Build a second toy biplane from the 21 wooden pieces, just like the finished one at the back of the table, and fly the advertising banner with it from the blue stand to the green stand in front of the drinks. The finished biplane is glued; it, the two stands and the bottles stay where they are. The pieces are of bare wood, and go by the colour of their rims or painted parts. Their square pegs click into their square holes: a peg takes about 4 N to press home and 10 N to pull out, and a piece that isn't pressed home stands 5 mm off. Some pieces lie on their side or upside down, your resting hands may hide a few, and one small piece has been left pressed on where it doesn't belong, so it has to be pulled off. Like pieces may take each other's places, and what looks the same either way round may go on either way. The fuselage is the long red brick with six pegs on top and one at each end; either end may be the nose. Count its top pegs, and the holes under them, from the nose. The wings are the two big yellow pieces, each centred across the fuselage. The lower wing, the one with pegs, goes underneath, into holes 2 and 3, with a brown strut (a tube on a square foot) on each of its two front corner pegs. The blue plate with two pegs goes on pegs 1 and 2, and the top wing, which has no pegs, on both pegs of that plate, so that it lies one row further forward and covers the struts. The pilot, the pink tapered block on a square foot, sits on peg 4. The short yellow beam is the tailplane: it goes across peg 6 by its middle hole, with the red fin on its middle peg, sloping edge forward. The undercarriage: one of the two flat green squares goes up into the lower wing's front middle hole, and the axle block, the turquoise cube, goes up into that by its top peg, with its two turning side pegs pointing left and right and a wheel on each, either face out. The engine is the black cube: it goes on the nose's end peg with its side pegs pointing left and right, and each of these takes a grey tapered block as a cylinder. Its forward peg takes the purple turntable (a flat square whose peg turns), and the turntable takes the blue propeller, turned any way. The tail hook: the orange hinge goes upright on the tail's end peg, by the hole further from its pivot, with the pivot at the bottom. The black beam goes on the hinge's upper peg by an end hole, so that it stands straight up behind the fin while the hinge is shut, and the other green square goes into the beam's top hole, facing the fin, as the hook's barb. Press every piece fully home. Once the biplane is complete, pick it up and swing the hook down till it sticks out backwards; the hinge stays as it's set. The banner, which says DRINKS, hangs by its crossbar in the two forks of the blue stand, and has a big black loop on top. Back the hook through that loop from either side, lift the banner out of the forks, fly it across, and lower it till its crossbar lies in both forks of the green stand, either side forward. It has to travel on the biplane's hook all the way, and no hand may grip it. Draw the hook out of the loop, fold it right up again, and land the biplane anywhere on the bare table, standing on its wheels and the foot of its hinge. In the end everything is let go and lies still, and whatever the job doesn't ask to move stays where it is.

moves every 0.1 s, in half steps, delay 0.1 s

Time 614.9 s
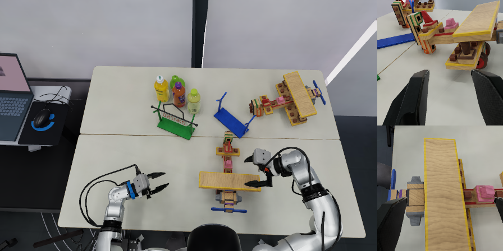C563 R542711305421561504514512598081e587674264 L481725308592520534533506406037e437710246

hold
hold
hold
hold
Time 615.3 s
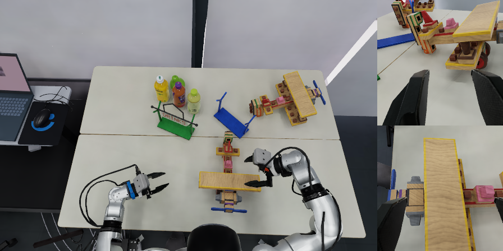C563 R542710305421561504514512598081e587674264 L481725308592520534533506406037e437710246

hold
hold
hold
